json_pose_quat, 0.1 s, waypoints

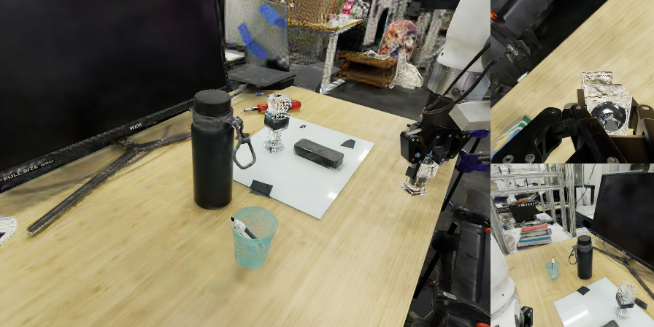R 294 -70 96, -1 1 -100, 70 71 0, 38. Camera 306 589 454, 44 -71 -55, -83 -56 5
{"arm": {"position": [0.294, -0.070, 0.096], "rotation": [0.005, -0.381, -0.925, -0.002], "gripper": 0.038}}

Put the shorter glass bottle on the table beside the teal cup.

{"arm": {"position": [0.310, -0.048, 0.096], "rotation": [0.002, -0.379, -0.925, -0.001], "gripper": 0.000}}
